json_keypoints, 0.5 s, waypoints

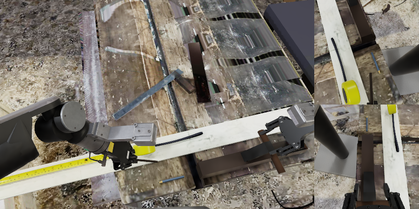R 312 -247 167, -11 56 -82, 98 19 0, 49. L 289 126 120, -6 -46 -89, -99 12 0, 5. Camera 111 67 758, 48 -2 -88, -3 -100 0
{"right": {"points": [325.5, -314.3, 265.4, 277.8, -253.6, 167.2, 345.6, -240.2, 166.9]}, "left": {"points": [295.6, 181.8, 225.9, 276.1, 128.0, 119.7, 301.4, 125.0, 119.6]}}

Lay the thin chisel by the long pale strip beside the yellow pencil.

{"right": {"points": [325.4, -314.2, 265.5, 277.5, -253.7, 167.2, 345.9, -240.1, 166.9]}, "left": {"points": [273.5, 178.5, 221.9, 251.2, 125.9, 115.9, 270.8, 121.6, 115.8]}}
